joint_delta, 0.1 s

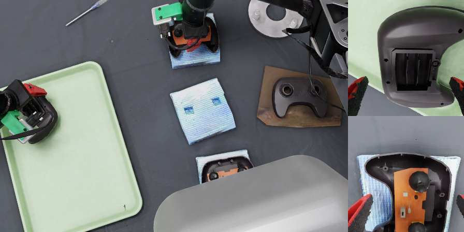R joints 27 171 -125 -5 -72 -34, 565 -94 52, 2 17 -99, 99 -16 -1, 87. L joints -24 132 -93 1 59 123, 503 309 55, 11 -30 -95, -33 89 -32, 87. Camera 174 68 1002, 21 -7 -98, -31 -95 0

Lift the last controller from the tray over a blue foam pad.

R523477533508485516501 L514512487505493505501
